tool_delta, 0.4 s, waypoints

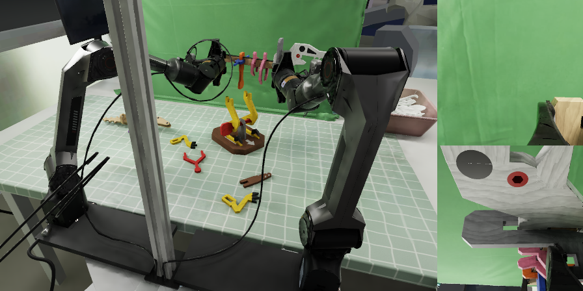R 173 254 823, -12 -2 99, 2 100 2, 22. L 10 252 953, 25 -1 97, -2 -100 -1, 24. Camera 531, 0 54 84, 100 0 0

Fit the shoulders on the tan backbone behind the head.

R500505500498500499478 L500504499500500498476
